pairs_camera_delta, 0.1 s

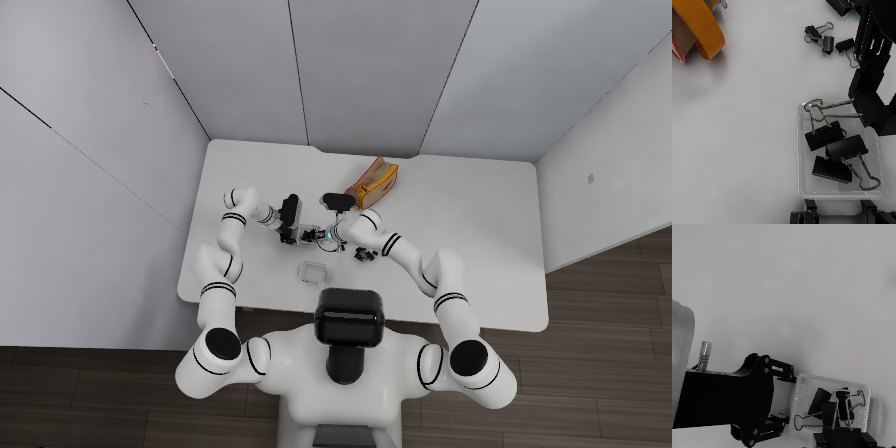R -66 45 1253, -42 14 90, 91 4 42, 31. L -140 35 1317, 34 32 89, -12 95 -29, 39. Camera 1276, 0 -32 -95

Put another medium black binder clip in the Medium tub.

R: position x=-10 y=+0 z=+1 rotation rx=+0.1 ry=-0.7 rz=+0.6 grip=-31 | L: rotation rx=+0.1 ry=+0.0 rz=+0.0 grip=-39
